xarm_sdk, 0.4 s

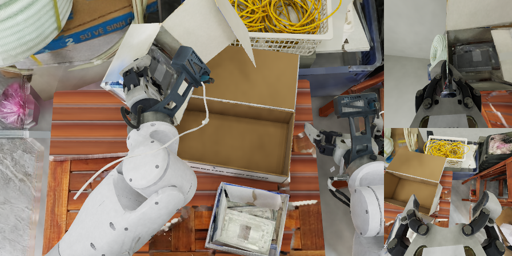R 455 -239 221, 81 12 -58, 14 -99 -1, 126. L 504 147 337, 91 24 -34, -18 -52 -84, 2. Camera 127 33 1111, 32 2 -95, 5 -100 0
right.set_servo_cartesian([455.2, -238.5, 220.5, -178.9, -54.6, 7.1])
right.set_gripper_position(850)
left.set_servo_cartesian([503.9, 147.4, 337.2, -112.3, -25.4, -65.4])
left.set_gripper_position(16)

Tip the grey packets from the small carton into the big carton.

left.set_servo_cartesian([478.4, 126.4, 357.4, -100.9, -13.2, -69.0])
left.set_gripper_position(0)
